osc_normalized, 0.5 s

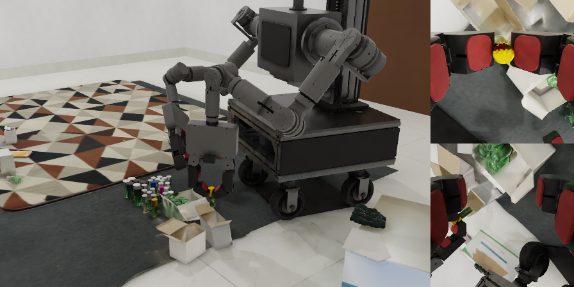R 429 -69 168, 4 72 -69, -61 -53 -59, 106. L 417 190 165, -1 -8 -100, 82 -57 4, 2. Camera 941 1679 947, -32 -88 -34, -94 34 0

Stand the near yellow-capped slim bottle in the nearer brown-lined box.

[-0.006, -0.003, 0.004, -0.024, -0.040, 0.037, -1.00, 0.001, 0.018, -0.010, -0.001, 0.003, 0.047, 1.00]
